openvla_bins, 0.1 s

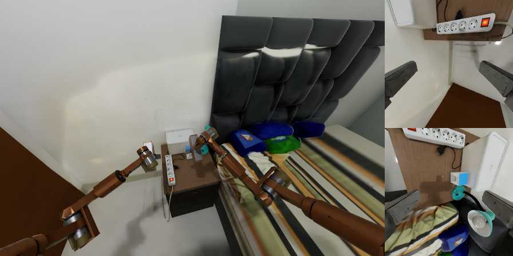R 4 166 845, -12 37 92, -21 -92 34, 84. L -250 202 795, -13 37 92, 21 92 -34, 84. Base. Camera 938, 1 -78 -62

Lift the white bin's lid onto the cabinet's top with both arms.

128 128 128 128 128 128 254 128 128 128 128 128 128 255 132 128 128
